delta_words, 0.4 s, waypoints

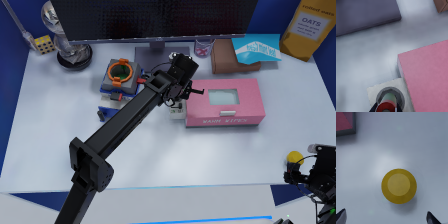R 418 747 213, 2 73 68, 99 9 -13, 78. L 50 719 470, 14 81 56, 97 0 -24, 17. Camera 851, 2 89 46, 100 -2 0

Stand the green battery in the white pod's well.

R right 13 down 9 near 7 tipaway 1 ccw 1 tipright 5 open 1 L left 1 close 14
